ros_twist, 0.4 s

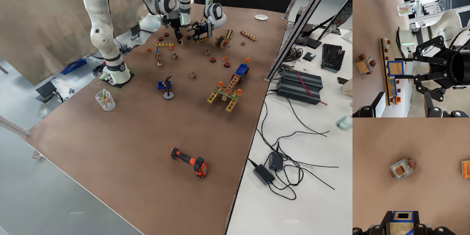R 243 -40 125, 22 1 -98, -69 71 -15, 32. L 280 56 149, -56 -82 -12, -22 0 98, 55. Camera 821 -1087 765, -29 48 -83, 87 49 -2

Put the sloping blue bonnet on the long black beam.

right_twist: {linear: {x: -0.035, y: 0.021, z: 0.000}, angular: {x: -0.04, y: -0.02, z: 0.12}}
right_gripper: {position: 0.000}
left_twist: {linear: {x: -0.028, y: -0.036, z: -0.008}, angular: {x: 0.00, y: 0.00, z: -0.01}}
left_gripper: {position: 0.054}
